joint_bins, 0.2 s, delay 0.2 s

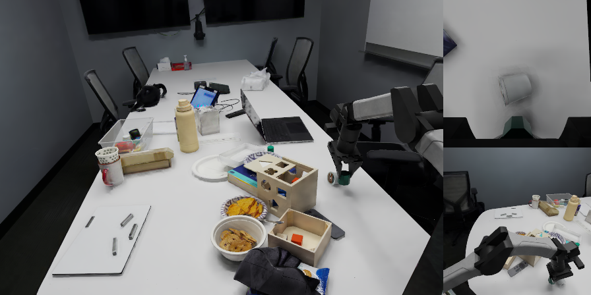R joints -37 156 132 -47 4 7, 434 -332 71, 22 -24 -94, -70 -71 2, 34. Camera 82 549 618, 67 -61 -42, -70 -71 -8

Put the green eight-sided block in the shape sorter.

140 110 122 122 113 112 94
